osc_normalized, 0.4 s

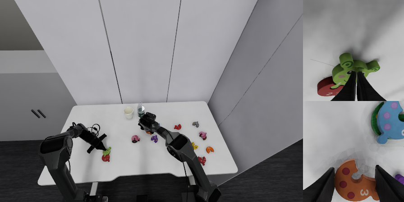R 430 -33 36, 30 -12 -95, -45 -89 -3, 48. L 303 270 27, -19 -51 -84, 67 -69 27, 0. Camera -81 -15 880, 69 -4 -72, -5 -100 1

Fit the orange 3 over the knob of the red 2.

[-0.094, 0.162, 0.068, -0.001, 0.016, 0.303, 0.26, 0.002, -0.003, -0.004, 0.000, 0.000, 0.000, 1.00]
